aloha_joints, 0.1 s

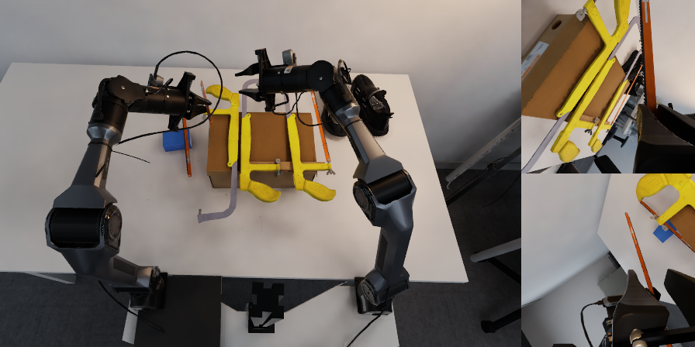R joints 26 113 -120 47 54 63, 446 59 322, 37 80 -47, -58 -20 -79, 35. L joints -3 89 -86 -47 64 -35, 395 154 292, 45 -65 -62, 52 -37 77, 12. Camera -105 16 886, 46 -1 -89, 2 -100 2
[-0.049, 1.549, -1.504, -0.817, 1.116, -0.606, 0.12, 0.458, 1.971, -2.092, 0.820, 0.934, 1.104, 0.35]

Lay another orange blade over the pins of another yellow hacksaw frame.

[-0.073, 1.491, -1.441, -0.993, 1.036, -0.657, 0.00, 0.458, 1.971, -2.092, 0.820, 0.934, 1.104, 0.34]
